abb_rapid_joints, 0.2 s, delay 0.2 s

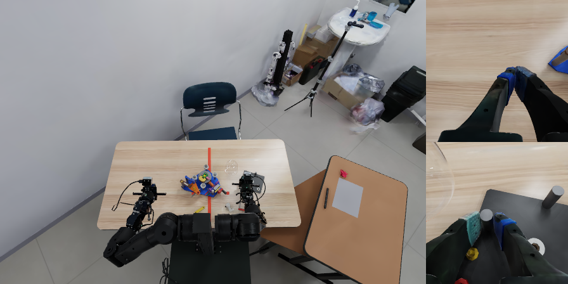R joints 17 21 -32 41 41 -8 11, 391 -230 29, 87 -8 -49, -9 -100 -1, 12. L joints 54 -63 -29 120 -65 12 21, 266 294 217, 77 -2 -63, -2 -100 0, 0. Camera -172 -30 1359, 53 0 -85, -1 -100 -1
T_ROB_R: MoveAbsJ [16.9,20.7,-31.6,40.9,41.1,-7.6,11.5], vmax, fine, tool0;
T_ROB_R: g_MoveTo 11.9;
T_ROB_L: MoveAbsJ [54.3,-62.8,-29.2,119.7,-65.1,12.5,21.5], vmax, fine, tool0;
T_ROB_L: g_MoveTo 0.0;

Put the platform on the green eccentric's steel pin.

T_ROB_R: MoveAbsJ [13.9,23.6,-31.0,48.4,41.3,-9.7,7.8], vmax, fine, tool0;
T_ROB_R: g_MoveTo 0.0;
